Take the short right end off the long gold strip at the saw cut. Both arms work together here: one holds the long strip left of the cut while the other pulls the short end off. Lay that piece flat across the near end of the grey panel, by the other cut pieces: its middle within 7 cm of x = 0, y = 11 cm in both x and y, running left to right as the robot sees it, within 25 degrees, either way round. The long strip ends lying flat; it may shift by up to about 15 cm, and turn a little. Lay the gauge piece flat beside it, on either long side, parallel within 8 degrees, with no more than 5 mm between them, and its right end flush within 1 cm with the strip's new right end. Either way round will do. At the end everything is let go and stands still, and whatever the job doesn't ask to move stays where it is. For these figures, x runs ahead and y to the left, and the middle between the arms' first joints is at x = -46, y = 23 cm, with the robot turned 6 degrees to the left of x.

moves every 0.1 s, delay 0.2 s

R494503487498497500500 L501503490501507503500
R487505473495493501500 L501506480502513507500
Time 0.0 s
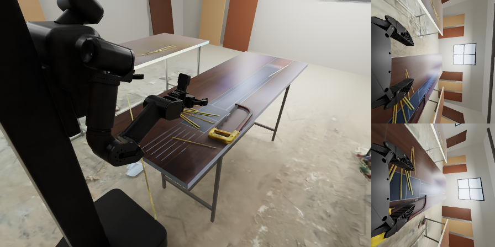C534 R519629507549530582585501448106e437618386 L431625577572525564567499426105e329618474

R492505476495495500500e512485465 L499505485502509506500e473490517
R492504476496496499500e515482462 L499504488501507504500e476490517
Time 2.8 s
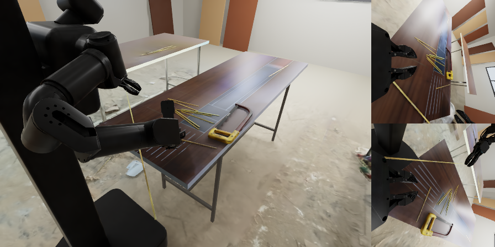C534 R485647432493569572599496514027e430562339 L433638537579561495477522405027e304596511

R491508477496495501500 L500504491502507503500
R487510472495493501500 L500506486501509505500
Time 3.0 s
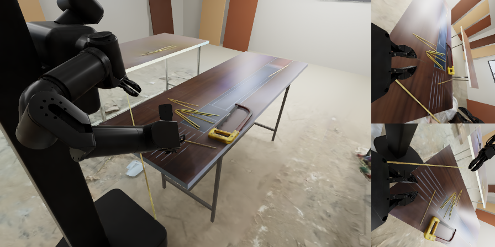C534 R483648427490572569598496518027e430559338 L433639535577563491471522407027e305595514

R486512466493493501500 L500506485502510506500
R491508477495495501500 L501503491502506504500
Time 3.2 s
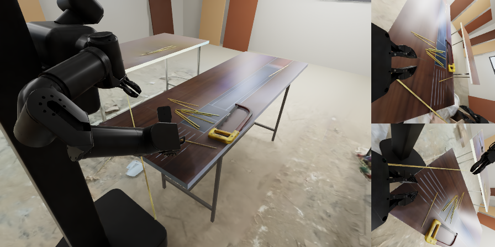C534 R481650422487574566597497523027e429557338 L433640531574566487464522409027e306594516

R491509477496496500500 L501503490501507503500
R488511472496495500500 L500505486501510505500
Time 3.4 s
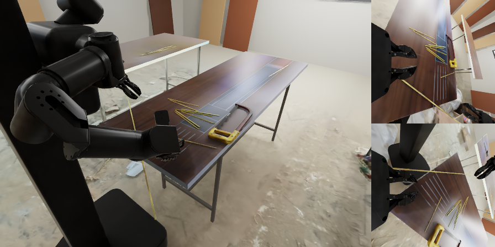C534 R479652416484576563596499527027e429555338 L433641530571569484459522411027e307594519

R485514466496495501500 L500507486502510506500
R490509478497497501500 L501504492502506503500
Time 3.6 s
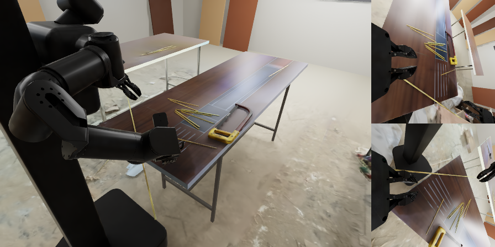C534 R477654411482578560595499531027e429554337 L433642526567571479452520415027e309593521

R490511478 L500504491501507503500
R488514474 L499506487501510505500
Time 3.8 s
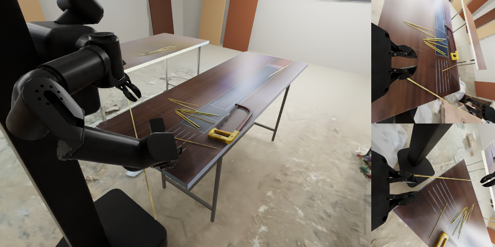C534 R475656406480579558594500533027e429553337 L434643524564573477447520417027e310593524

R486517467 L501506486502510506500
R491511479 L501504491502506503500
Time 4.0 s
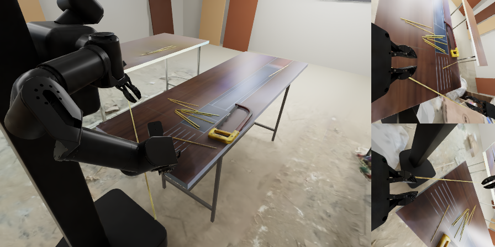C534 R472658401479579558594500534027e428553338 L433644521560575473441518422027e312593525

R492517483 L502504490501507503500
R491524482 L500507486502510505500
